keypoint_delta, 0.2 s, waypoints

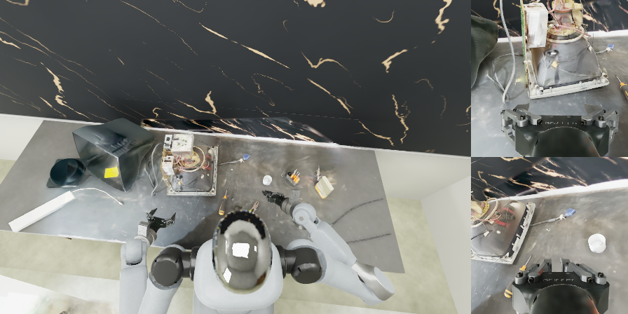R 182 1149 469, -44 65 62, 89 37 25, 16. L -334 1187 376, 18 60 78, 97 1 -23, 102. Camera 1347, 2 86 51, 100 -2 0

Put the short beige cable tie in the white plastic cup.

R481496514496501495487501493
